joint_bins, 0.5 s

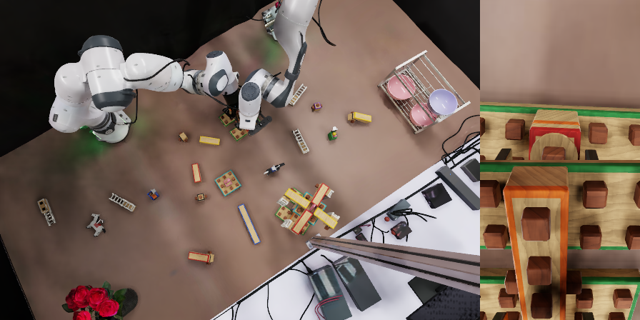R joints 43 34 27 -115 -71 136 -63, 295 37 72, 50 4 -87, -10 100 -1, 49. L joints -32 30 -24 -117 19 143 -74, 345 42 65, 0 -1 -100, 11 -99 1, 49. Camera 724 -233 1329, -19 12 -97, 53 85 0

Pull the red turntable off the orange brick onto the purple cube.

130 137 122 135 125 128 130 144 128 132 128 135 130 123 133 141
